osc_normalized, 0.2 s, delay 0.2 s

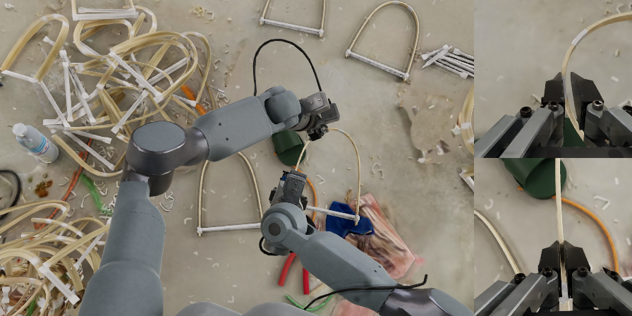R 428 58 121, 48 3 -88, 5 -100 0, 5. L 624 22 121, 31 -42 -85, -81 -59 0, 9. Camera 92 79 1454, 26 10 -96, 36 -93 0

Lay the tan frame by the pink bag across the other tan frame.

[-0.089, 0.033, -0.011, 0.001, 0.012, 0.151, 1.00, -0.083, 0.148, -0.014, -0.001, 0.013, 0.143, 1.00]
